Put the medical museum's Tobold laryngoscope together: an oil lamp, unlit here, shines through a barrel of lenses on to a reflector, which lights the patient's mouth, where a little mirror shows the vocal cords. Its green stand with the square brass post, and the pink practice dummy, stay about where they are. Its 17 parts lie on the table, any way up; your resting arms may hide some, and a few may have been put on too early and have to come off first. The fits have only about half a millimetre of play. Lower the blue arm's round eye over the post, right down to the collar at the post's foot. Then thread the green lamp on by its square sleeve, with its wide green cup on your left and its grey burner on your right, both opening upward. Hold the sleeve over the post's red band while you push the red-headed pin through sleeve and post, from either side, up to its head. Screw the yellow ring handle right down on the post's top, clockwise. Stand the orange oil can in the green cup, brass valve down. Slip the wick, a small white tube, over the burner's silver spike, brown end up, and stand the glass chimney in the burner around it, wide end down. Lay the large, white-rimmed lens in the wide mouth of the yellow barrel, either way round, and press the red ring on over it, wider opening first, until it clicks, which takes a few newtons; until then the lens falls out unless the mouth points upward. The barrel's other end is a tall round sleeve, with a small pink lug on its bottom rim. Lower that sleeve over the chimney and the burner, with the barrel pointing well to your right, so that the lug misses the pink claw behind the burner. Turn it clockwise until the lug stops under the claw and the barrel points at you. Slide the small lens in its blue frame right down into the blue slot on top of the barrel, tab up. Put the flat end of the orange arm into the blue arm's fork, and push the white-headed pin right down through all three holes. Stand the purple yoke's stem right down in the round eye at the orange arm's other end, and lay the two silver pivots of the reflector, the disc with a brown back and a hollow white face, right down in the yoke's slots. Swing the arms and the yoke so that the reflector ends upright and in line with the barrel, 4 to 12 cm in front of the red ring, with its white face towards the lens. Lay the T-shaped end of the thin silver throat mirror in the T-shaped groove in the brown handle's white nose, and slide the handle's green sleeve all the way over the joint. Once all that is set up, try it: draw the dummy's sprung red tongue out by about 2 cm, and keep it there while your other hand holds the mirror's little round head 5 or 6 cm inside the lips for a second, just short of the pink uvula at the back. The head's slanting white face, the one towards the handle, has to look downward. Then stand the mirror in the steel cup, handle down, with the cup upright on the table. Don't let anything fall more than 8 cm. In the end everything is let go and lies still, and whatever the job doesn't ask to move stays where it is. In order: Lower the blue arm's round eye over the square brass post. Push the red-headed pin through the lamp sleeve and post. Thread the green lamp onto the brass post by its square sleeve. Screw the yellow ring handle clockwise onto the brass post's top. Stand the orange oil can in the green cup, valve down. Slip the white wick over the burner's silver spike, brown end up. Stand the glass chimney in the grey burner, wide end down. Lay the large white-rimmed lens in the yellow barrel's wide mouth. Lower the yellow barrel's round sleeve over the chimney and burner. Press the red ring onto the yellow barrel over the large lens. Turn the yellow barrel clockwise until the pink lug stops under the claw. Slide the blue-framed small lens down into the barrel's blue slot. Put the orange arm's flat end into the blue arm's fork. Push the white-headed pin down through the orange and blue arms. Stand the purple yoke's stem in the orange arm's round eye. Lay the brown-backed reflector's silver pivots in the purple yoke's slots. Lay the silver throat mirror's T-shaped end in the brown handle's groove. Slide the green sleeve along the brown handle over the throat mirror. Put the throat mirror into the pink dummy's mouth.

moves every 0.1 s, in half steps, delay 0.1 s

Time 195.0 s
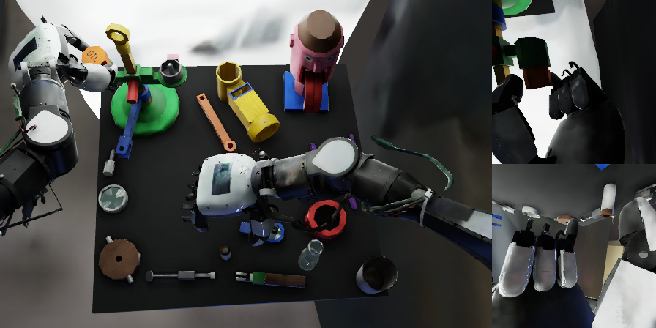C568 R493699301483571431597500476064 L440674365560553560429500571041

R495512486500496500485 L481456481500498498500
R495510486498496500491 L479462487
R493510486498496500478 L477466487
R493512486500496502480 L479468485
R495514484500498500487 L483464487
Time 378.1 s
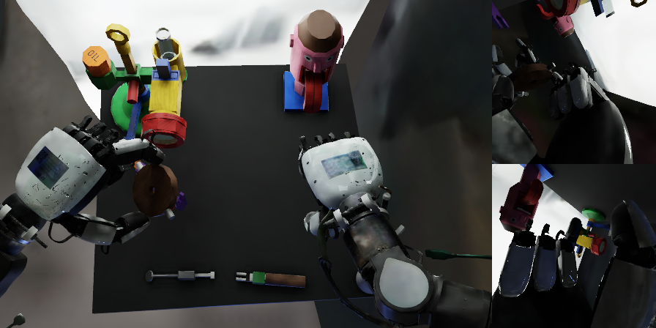C568 R524676308436576507510517402049 L469650303585552502529449581063

R518488509493516516505 L551486488520504499490
R518488509493516518506 L563492485518506497490
R514486505491520524506 L570496495530500505490
R512490505495514516505 L558496491518502499490
R510490506493514518506 L564508489514502495490
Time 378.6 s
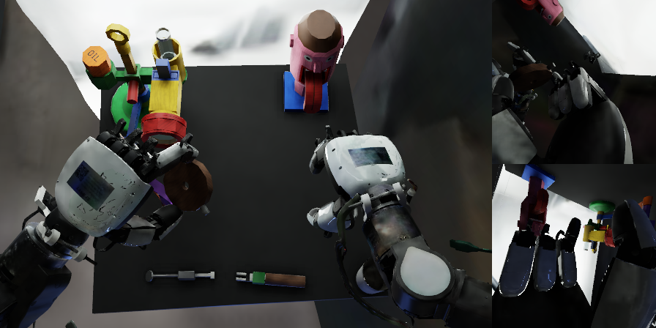C568 R526674309424564510494509401051 L481648303582555517531433567063

R508488504489518527506 L568522501526496501490
R508490504493514518506 L556518495514500497490
R508492504493512516506 L554536492506498496490
R502492502491514520506 L542546504512488499490
R504494502491512518505 L542546500508490498490
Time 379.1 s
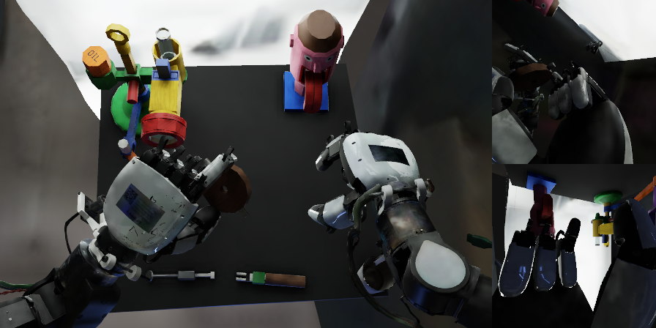C568 R527672310416552515482499402053 L492652303579552531529423556063

R502494500493510514506 L540544490502494498490
R502494500495508512506 L528538491500492498490
R500494500496506510505 L520534493500492498490
R500496500496504508505 L516530493500494498490
R500496500496504508500 L514524495500496500490
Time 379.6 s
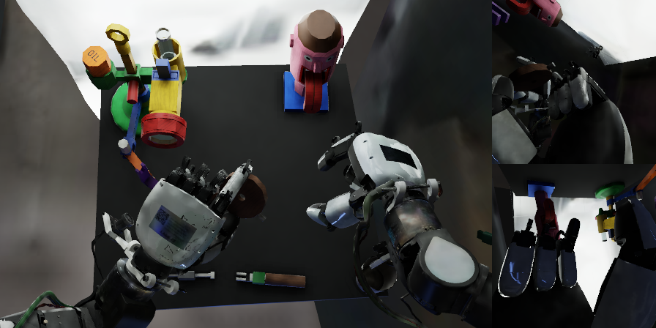C568 R528671309412544519475491403056 L497662303575552540525421556063

R500496500498504506500 L510518496500496500490
R500496500498504506500 L508516498
R500496500498502506500 L508514498500496500490
R500498500498502504500 L506516500500494500490
R500498500498502504500 L508514498
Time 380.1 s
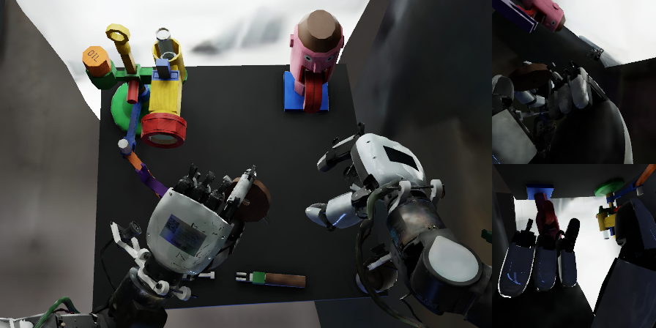C568 R527671309410540520474488404056 L498666303573552544523421557063

L506508498
L504502498
hold
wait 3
R496496494493508512505
R489494486487514527505
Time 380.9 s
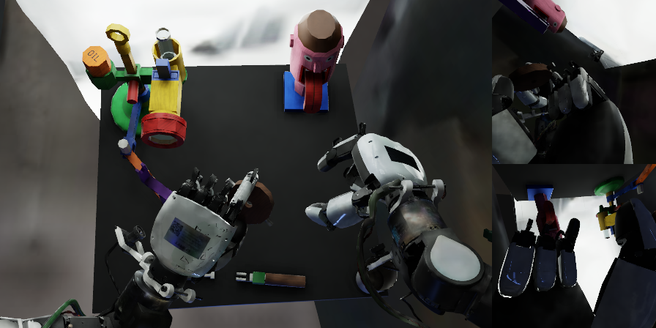C568 R527671309410538520473487405056 L499667303573552544522421557063

R487494483483516531506
R489498478481514527506
R485498475479512529507
R481498475479512529506
R481500475479512527507
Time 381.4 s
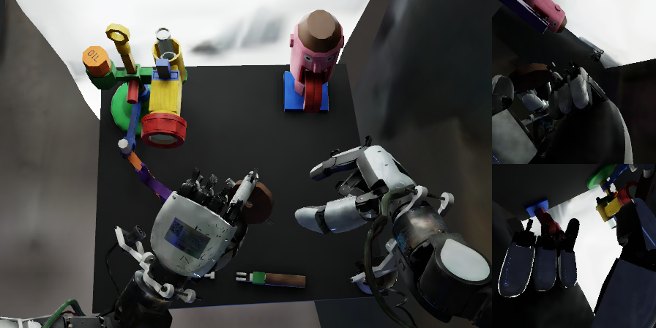C568 R523669305406516529467463413059 L499667303573552544522421557063

R481500475481510523506
R483502479485506517505
R485502483489504513506
R487502485490504508506
R487502485490502508505
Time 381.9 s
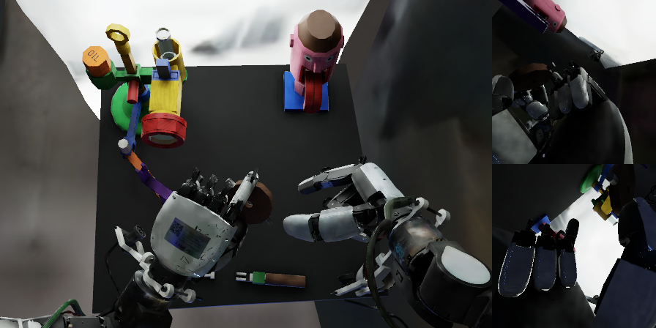C568 R519668301406503535468447421062 L499667303573552544522421557063

R485502487492502508505
R487502489492502508505
R487504485492502506500
R491502488494500504500
R494504492
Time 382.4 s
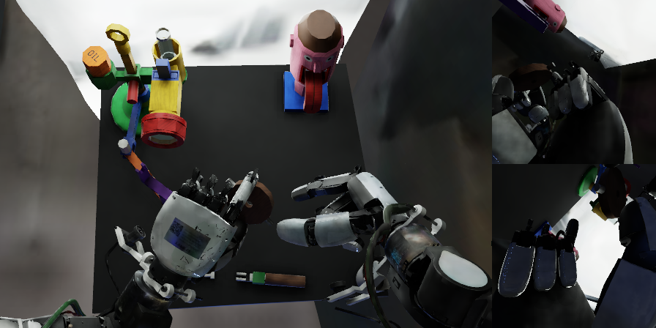C568 R517668299408499538470440426063 L499667303573552544522421557063

R498502496
R498502496
hold
hold
R492502504500500498484
R486502511500500498484
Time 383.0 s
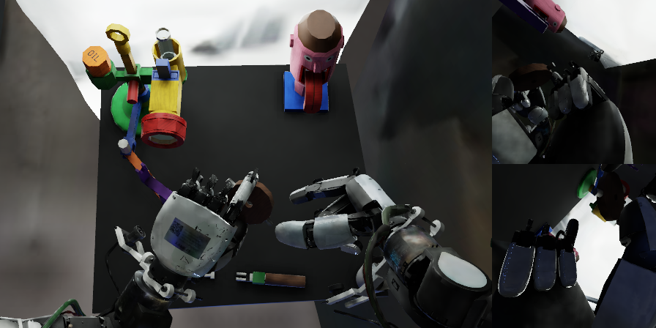C568 R516668298407499538471439426063 L499667303573552544522421557063

R477500513498500498470
R471498513498500498476
R466498512500498500481
R468498507500496500491
R474498507
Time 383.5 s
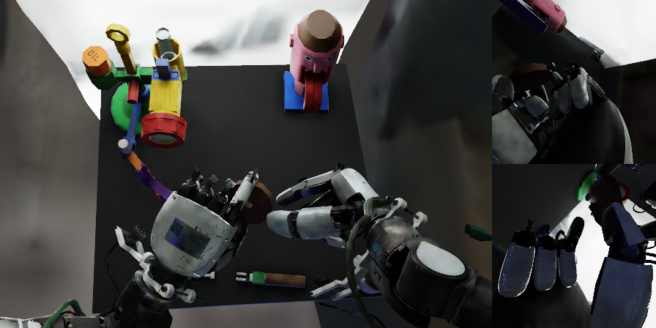C568 R512668301407501538470439427031 L499667303573552544522421557063

R482496507
R484498505
R484500505
R482500505
R482498505
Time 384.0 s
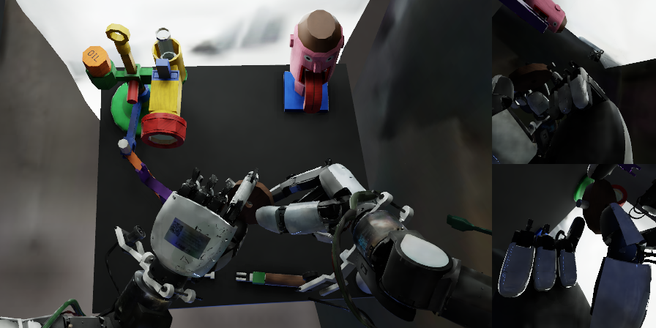C568 R508668302407501537470438427029 L499667303573552544522421557063

R488498503502500500472
R494498502502500500472
R498500500502500500485
R500500502500500500494
R500500502500500498494
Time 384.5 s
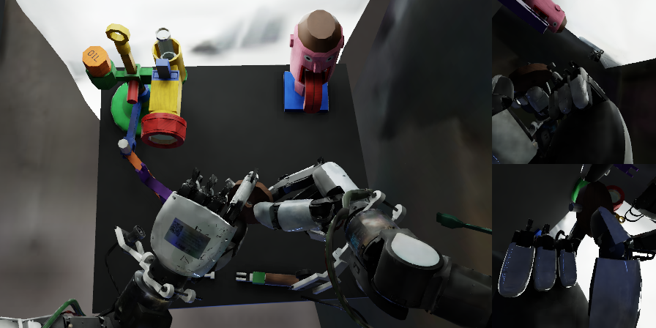C568 R506668302407500537470439427009 L499667303573552544522421557063

R500498502500500500494
hold
hold
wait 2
L500500500500500502519
L500500500500500502519
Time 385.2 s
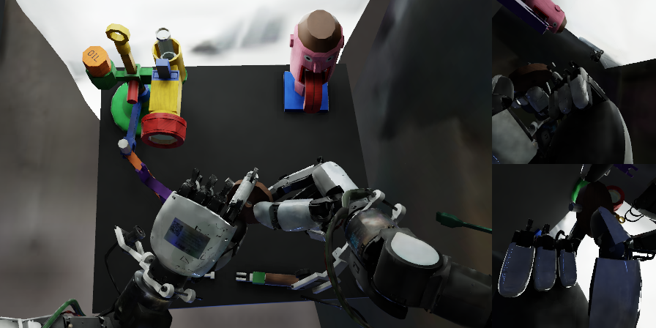C568 R506668302407500537470439427009 L499667303573552544522421557063

L498500500500500500514
L498500500500498500509
L500502500500498500506
L500502500500500500505
L500502500500500500505
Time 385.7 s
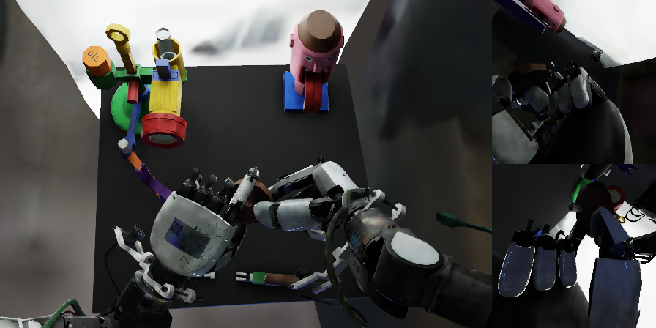C568 R506668303407501537470439427009 L499667303573552545522421557070

L500500500500500500505
L479484485
L457470472
L457470476
L457496470501500512500
L460518454499504520500
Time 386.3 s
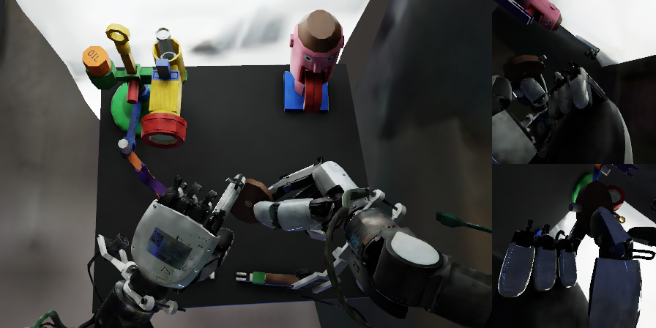C568 R506668303407500537470439427009 L494664298573552545522421557071

L464526450499506520500
R490496498506494494494 L468530447499506520500
R478492495511488487494 L469534445499508522500
R468488493515484485494 L471538439497510524500
R474490493510488492494 L480524463497506516500
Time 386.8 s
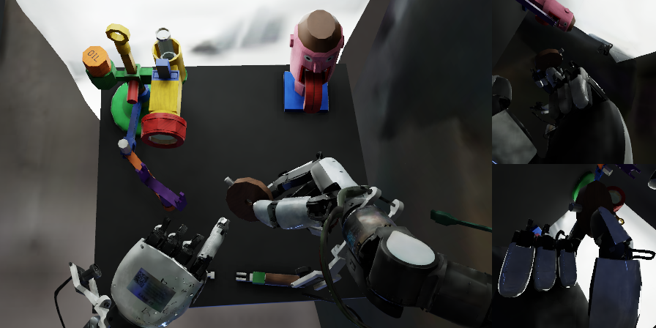C568 R505667303406505534469444423009 L486671285565565539539427556071

R476492495510488492494 L480522461497506514500
R476492497513484487494 L476524449499510518500
R474490497515484487494 L473532437497512522500
R480492497510490494494 L482520461497508516500
R482494495510488492494 L480518461497508514496
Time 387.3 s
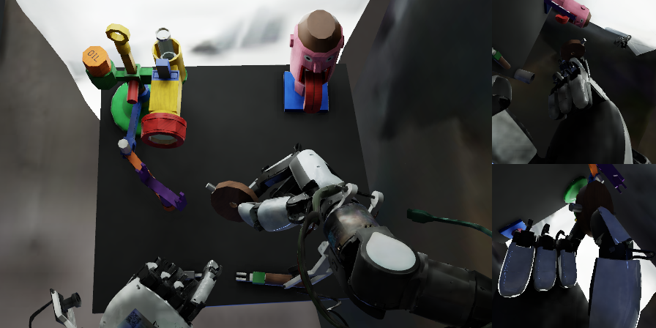C568 R500665302403511524474455415009 L481678274557575533554435554071

R482494497513484485494 L472520451501512520500
R480492497515484485494 L469524443499514522500
R474490495517482483494 L460532456505518524500
R470488493521478481494 L451538470511522526500
R464486494521478483494 L452540510517518523492
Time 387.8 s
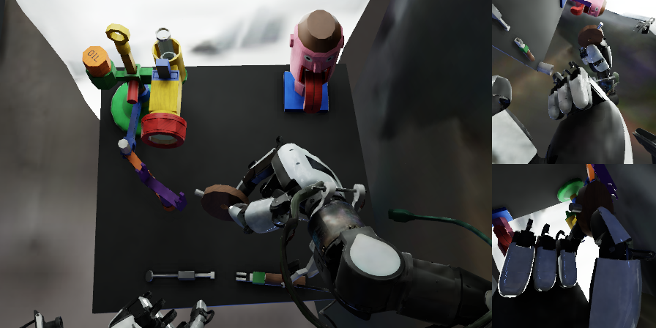C568 R497664302403522513480469407009 L475683262548583529570444545071

R462486492519480483494 L458538544523512517492
R464488492515484485494 L468530553523508513495
R459488490515486487494 L470530555517510513489
R455488488517484485494 L469530557511512514490
R455488488517484487494 L469526559511512514493
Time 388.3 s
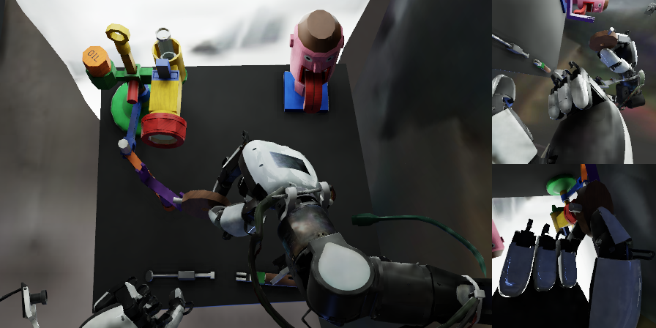C568 R489662300406535504491486401009 L466691271540584536581449529060

R455494488516484489494 L477518569514512509492
R458504492514486489494 L487510575516512503494
R458508494512488489494 L492508580518512501500
R472508493508492492494 L496506550512508501500
R480512503502494498494 L499504520506502500500
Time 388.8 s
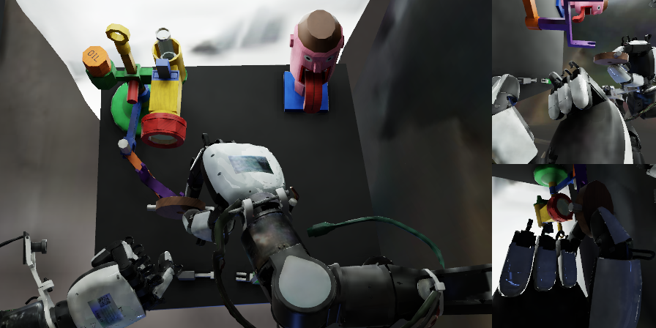C568 R481661299410543499500499400009 L461695288539582542586451516052

R487518515
R495514522 L502502496
R499506524
R499502524
R501502524
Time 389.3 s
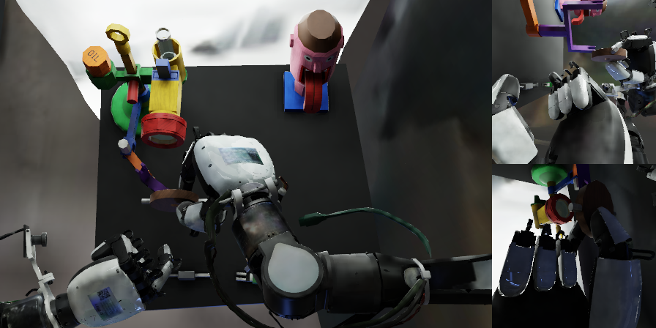C568 R479663303410543498502499400009 L461696289539581543586451515052

R501502524
R499500522
R492478510
R488456497
R486460493
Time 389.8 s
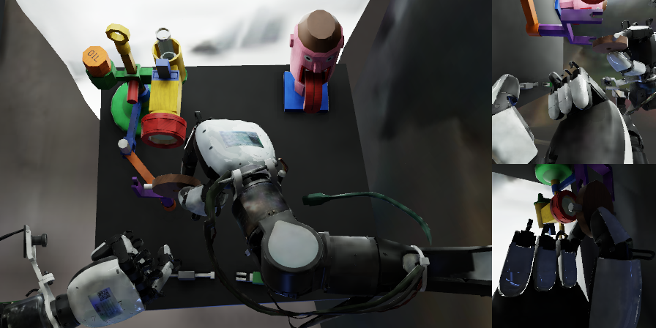C568 R479661308410544499501498400009 L461696289539581543586451515052

R476480503
R470494511
R471498515
R473496513
R480498507
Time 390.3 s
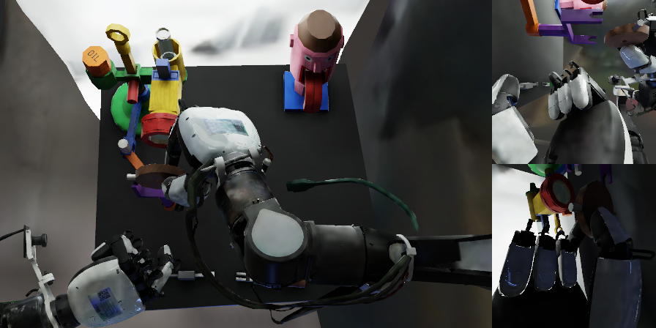C568 R474657310410543499501499400009 L461696289539581542586451515052

R486504503
R490510500
R492516502
R492518502
R492518502
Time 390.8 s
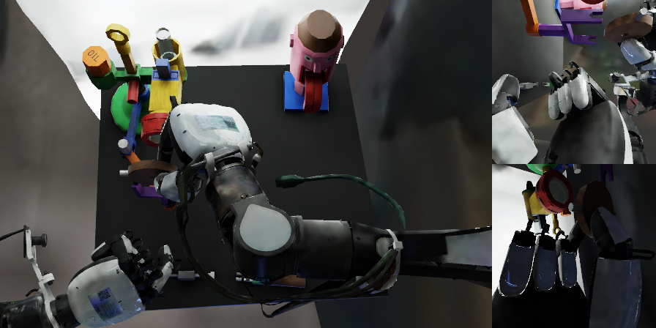C568 R472658311410543498501499400009 L461696289539581542586451515052

R494512500
R496508498
R498504498
R498504498
hold
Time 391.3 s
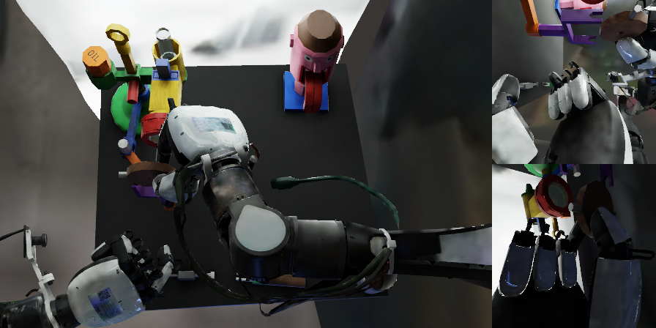C568 R471660311410543498502499400009 L461696289539581542586451515052

hold
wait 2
R504510502502502498494
R508518504502502496494
R508518502
R506516500500502496494
